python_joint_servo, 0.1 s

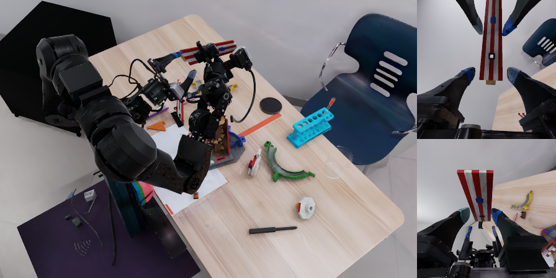R joints 32 4 -25 98 71 -25 -51, 370 78 362, 52 82 -24, 31 -44 -84, 43. L joints 14 -16 27 107 68 35 26, 314 124 318, 94 10 33, 34 -45 -83, 63. Camera -98 -572 1094, 33 47 -82, 83 -56 1
right.servo_j([0.559, 0.071, -0.428, 1.717, 1.236, -0.439, -0.894])
right.gripper.move(0.043)
left.servo_j([0.250, -0.280, 0.470, 1.865, 1.194, 0.614, 0.456])
left.gripper.move(0.063)

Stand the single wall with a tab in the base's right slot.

right.servo_j([0.624, 0.132, -0.391, 1.674, 1.275, -0.382, -0.956])
right.gripper.move(0.000)
left.servo_j([0.388, -0.247, 0.445, 1.890, 1.202, 0.660, 0.404])
left.gripper.move(0.064)
